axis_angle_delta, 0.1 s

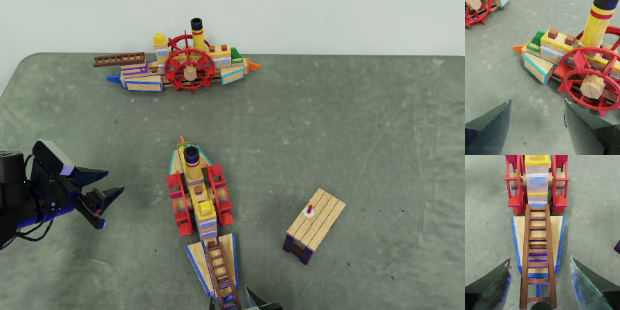R 153 -7 114, 83 25 -50, 28 -96 -1, 51. L 345 213 147, 62 -57 -54, -68 -74 0, 45. Camera 5 -8 708, 58 0 -81, 1 -100 0

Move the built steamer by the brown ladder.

right position: 0.6 0.4 -0.7; rotation: -0.02 0.61 0.79 1.0; gripper: 5.2
left position: 0.0 0.0 0.0; rotation: -0.15 -0.12 0.98 0.1; gripper: 4.6
